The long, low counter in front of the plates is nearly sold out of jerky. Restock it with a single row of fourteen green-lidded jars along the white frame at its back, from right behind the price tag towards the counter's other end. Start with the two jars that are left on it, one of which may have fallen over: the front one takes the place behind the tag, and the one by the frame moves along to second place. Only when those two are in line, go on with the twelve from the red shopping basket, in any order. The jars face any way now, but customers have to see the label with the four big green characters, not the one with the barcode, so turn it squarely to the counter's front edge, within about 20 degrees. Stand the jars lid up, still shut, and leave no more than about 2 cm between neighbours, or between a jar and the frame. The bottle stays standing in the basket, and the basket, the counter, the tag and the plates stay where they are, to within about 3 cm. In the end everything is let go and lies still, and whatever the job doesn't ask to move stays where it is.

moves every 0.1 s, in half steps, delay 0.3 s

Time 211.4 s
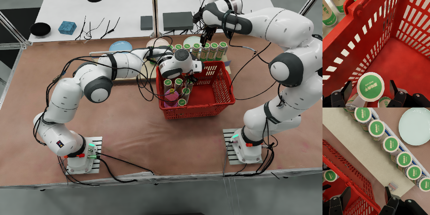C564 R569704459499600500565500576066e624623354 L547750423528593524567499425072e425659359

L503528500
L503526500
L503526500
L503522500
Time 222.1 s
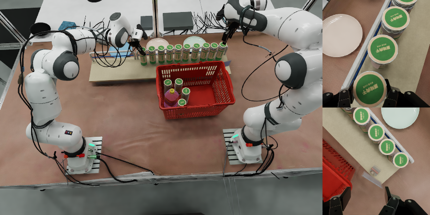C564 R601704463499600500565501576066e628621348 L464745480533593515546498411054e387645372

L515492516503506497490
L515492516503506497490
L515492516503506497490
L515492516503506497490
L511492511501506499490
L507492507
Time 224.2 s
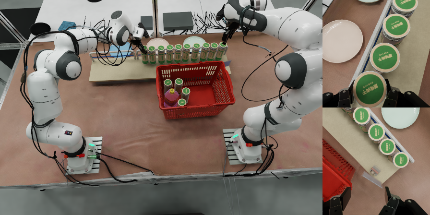C564 R601704463499600500565501576066e628621348 L467744483535593515543499410054e388648374

L497502497
hold
hold
hold
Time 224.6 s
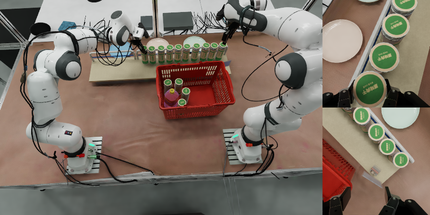C564 R601704463499600500565501576066e628621348 L467744483534593515543499410054e388647374

hold
hold
hold
hold
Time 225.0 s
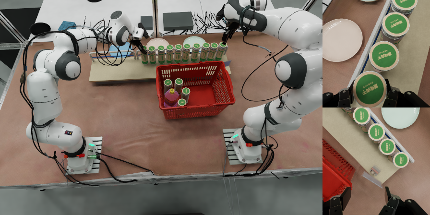C564 R601704463499600500565501576066e628621348 L466744483534593515543499410054e388647373

L503500500500500497516
L503500500500500497516
L503500500500500497516
L501500501501500499513
hold
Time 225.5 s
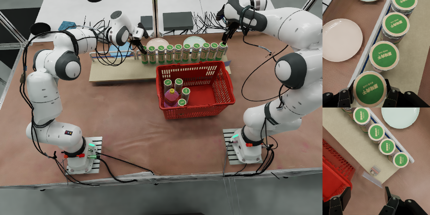C564 R601704463499600500565501576066e628621348 L466744483534593515543499410054e388647373

L501504499
L501504499
hold
hold
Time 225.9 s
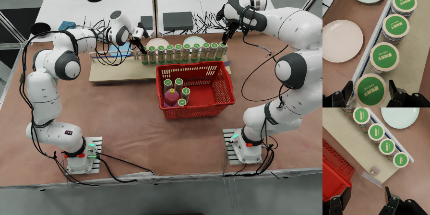C564 R602704463499600500565501576066e628621348 L466743483535592516543499410069e388647373

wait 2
L500476500500498500500
L500452500
L506426492496494501500
L510410479493490501500
L529402449486476503510
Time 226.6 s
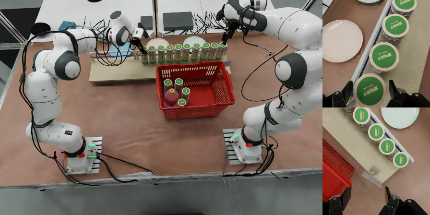C564 R602704463499600500565501576066e628621348 L466744483535592516543499410069e388647373

L547400425482466504510
L557420413482462507510
L557440410483464508500
L546460415484464510500
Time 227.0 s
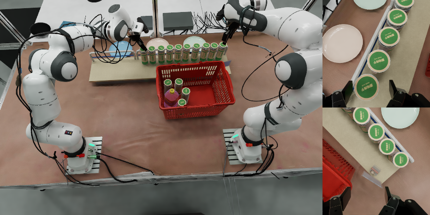C564 R602704463499600500565501576066e628621348 L468731479535592515548496412074e388642368

L523480441489472508500
L519488445490472510500
L519490442490470510500
L526488432489466511500
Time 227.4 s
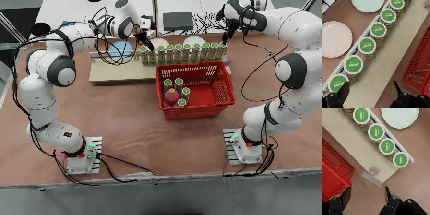C564 R602704463499600500565501576066e628621348 L479720465532594512561489421079e391636361

L520488446491472511500
L521488442493472513500
L520488441493470513500
L524490434493468513500
